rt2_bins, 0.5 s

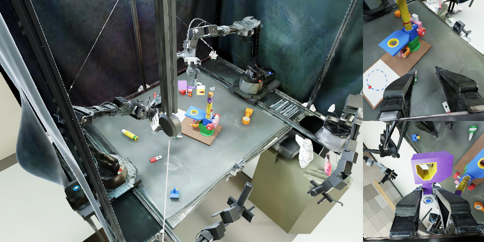R -34 34 330, -49 44 -75, 50 -56 -66, 18. L -16 143 166, -39 -73 -55, -87 49 -4, 38. Camera -682 661 1017, 54 -46 -71, -66 -75 0

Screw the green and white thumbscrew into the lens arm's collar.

0 130 124 130 137 107 157 255 156 128 93 132 128 102 93
